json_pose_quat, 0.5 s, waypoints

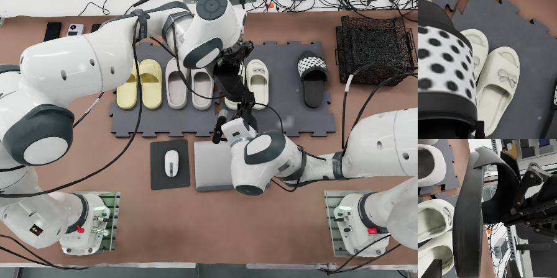R 358 -76 281, 93 -4 -37, 35 -20 91, 65. L 499 -67 284, 25 -27 -93, 34 -87 35, 8. Camera -44 24 1036, 32 2 -95, 0 -100 -2
{"right": {"position": [0.358, -0.076, 0.281], "rotation": [0.368, 0.648, 0.513, 0.426], "gripper": 0.065}, "left": {"position": [0.499, -0.067, 0.284], "rotation": [0.160, 0.963, 0.192, 0.100], "gripper": 0.008}}

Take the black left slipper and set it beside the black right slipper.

{"right": {"position": [0.372, -0.066, 0.267], "rotation": [0.361, 0.655, 0.508, 0.426], "gripper": 0.053}, "left": {"rotation": [0.156, 0.963, 0.195, 0.098], "gripper": 0.000}}
